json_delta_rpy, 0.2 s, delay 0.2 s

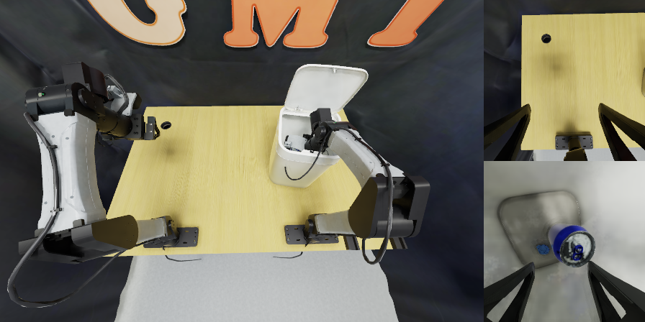R 301 -263 127, 28 3 -96, 91 -32 26, 78. L 277 315 313, 46 -1 -89, -1 -100 0, 98. Camera -74 6 738, 50 -2 -87, -2 -100 1

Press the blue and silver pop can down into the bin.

{"right": {"position": {"x": 0.4, "y": -0.1, "z": 2.6}, "rotation": {"roll": 0.0, "pitch": -0.3, "yaw": 0.0}, "grip": 0.80}}
